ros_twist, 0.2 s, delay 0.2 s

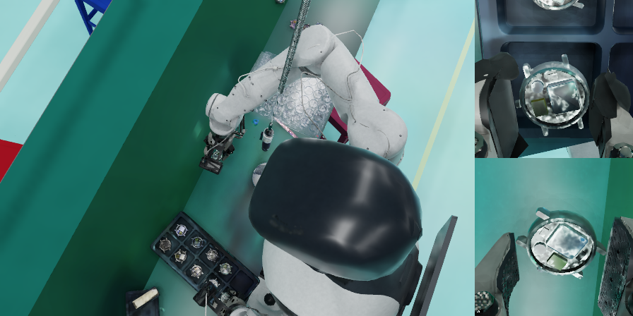R 373 -167 54, -1 37 -93, 100 3 0, 45. L 147 239 54, 36 -10 -93, -26 -97 1, 35. Camera 176 90 1372, 10 -21 -97, -91 -43 0

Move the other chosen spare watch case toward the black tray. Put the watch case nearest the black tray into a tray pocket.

right_twist: {linear: {x: 0.000, y: 0.001, z: -0.024}, angular: {x: 0.00, y: 0.00, z: 0.00}}
right_gripper: {position: 0.025}
left_twist: {linear: {x: -0.004, y: 0.003, z: -0.030}, angular: {x: 0.00, y: 0.00, z: 0.00}}
left_gripper: {position: 0.024}
